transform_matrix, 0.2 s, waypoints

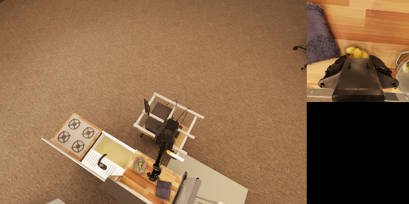R 290 51 23, 2 -1 -100, 8 -100 1, 46. Camera 329 73 1335, -38 -22 -90, -49 87 0
matrix: 0.996 0.083 0.018 0.290 0.083 -0.996 -0.006 0.051 0.018 0.008 -1.000 0.023; gripper: 0.046

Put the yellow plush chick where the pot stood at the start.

matrix: 0.996 0.091 0.008 0.289 0.091 -0.996 -0.002 0.050 0.007 0.002 -1.000 0.016
